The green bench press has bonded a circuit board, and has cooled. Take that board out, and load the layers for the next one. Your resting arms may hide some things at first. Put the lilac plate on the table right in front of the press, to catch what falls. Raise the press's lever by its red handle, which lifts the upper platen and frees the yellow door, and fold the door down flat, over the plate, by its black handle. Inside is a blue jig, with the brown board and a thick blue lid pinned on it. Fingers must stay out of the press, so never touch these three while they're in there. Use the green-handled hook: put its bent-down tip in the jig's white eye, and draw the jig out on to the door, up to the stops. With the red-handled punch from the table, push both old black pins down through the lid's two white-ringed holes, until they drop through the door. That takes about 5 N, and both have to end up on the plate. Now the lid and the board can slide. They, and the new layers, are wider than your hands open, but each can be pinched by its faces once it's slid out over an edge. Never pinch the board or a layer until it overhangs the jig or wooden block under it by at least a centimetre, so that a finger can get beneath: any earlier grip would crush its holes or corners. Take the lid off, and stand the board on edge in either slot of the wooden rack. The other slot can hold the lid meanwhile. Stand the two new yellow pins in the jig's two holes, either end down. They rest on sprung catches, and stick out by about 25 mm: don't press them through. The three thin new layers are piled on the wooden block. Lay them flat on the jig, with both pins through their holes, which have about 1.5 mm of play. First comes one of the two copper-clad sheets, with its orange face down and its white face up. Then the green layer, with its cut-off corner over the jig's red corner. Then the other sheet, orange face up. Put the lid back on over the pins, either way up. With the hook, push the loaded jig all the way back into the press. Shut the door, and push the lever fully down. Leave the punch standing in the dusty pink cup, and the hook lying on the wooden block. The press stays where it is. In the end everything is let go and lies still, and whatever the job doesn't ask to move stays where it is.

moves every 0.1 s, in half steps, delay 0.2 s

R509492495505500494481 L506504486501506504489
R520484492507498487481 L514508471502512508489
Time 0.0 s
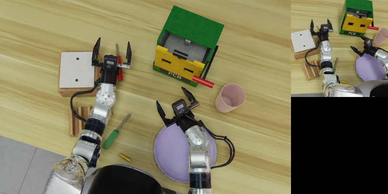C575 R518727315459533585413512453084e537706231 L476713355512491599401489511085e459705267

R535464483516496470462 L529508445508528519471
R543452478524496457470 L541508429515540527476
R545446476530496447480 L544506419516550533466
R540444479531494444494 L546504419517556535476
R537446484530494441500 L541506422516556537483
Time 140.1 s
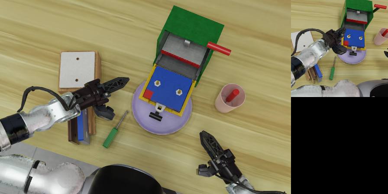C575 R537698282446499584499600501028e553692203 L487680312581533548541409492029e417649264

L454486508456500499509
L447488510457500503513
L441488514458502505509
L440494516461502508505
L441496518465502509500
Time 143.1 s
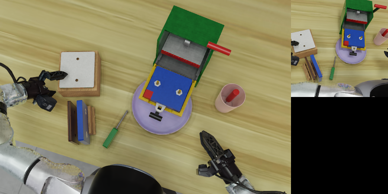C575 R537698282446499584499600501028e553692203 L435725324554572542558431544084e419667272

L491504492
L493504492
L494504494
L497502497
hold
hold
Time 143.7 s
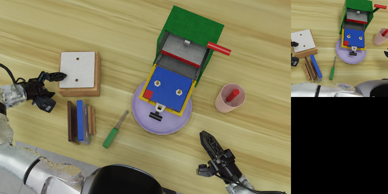C575 R537698282446499584499600501028e553692203 L434725323554573542558432545084e419667272

L501502502
L503506503
L509514510
L513520515500502500500
L509526516
L504530511
L499530503
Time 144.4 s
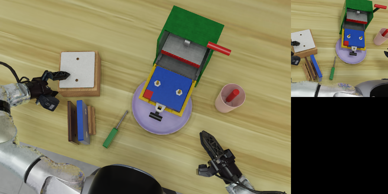C575 R537698282446499584499600501028e553692203 L436728325555572542557431544084e421670274

L496526501
L498514501
L497510497
L498510494
L498510494
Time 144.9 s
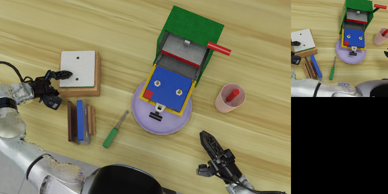C575 R537698282446499584499600501028e553692203 L437731326555571543556430544084e423674276

L495510491
L494510487
L488510481
L484508476
L478508471
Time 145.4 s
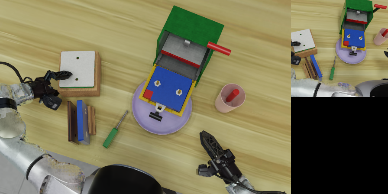C575 R537698282446499584499600501028e553692203 L436731326555571543556430543084e423673276

L478508469
L478508469
L477510467
L477510467
L478508469
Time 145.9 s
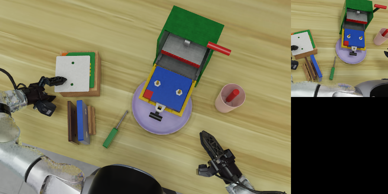C575 R537698282446499584499600501028e553692203 L432731321555571543556430544085e420672273

L484508476497502505500
L491508484
L497508490
L498508492
L498504492
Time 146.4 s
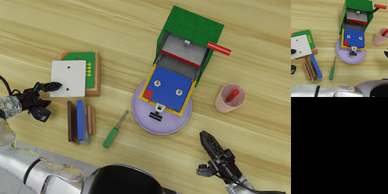C575 R537698282446499584499600501028e553692203 L429731317555571543557430543085e418670270

L498498492
L498484492499500498500
L500472494506496492500
L505470496522488476500
L513470502538482461500
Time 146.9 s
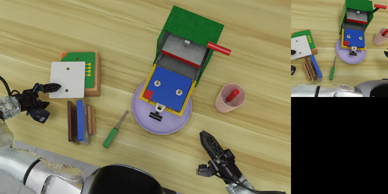C575 R537698282446499584499600501028e553692203 L428731315554573542558432544085e418669269

L516474504547478454480
L514474504553476454480
L513476500553476454474
L509476495553476456484
L505476490554476458466
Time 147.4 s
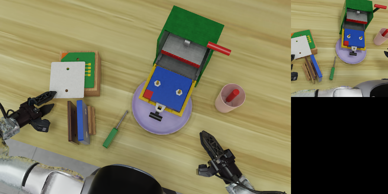C575 R537698282446499584499600501028e553692203 L430728312562543565530410531062e415672262

L500476485555476460473
L495480491537486476486
L491486497519494492500
L494492500
L497496499
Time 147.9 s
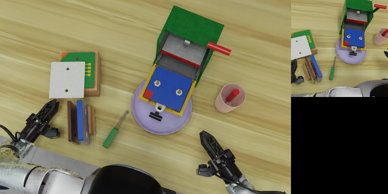C575 R537698282446499584499600501028e553692203 L432725310557501582499400502025e418684257

hold
hold
hold
hold
hold
